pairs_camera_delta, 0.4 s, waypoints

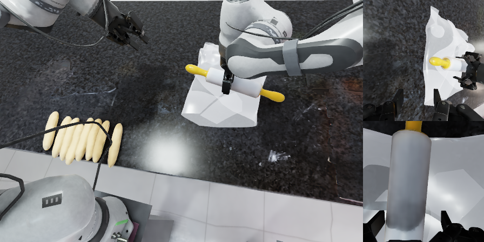R 179 -141 788, 12 43 89, -30 88 -38, 88. L -137 -263 700, 66 40 63, 73 -18 -66, 50. Camera 717, -13 -43 -89

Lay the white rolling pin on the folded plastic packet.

R: position x=+0 y=+1 z=+0 rotation rx=+0.0 ry=+0.1 rz=+0.2 | L: position x=+0 y=+0 z=+0 grip=+1
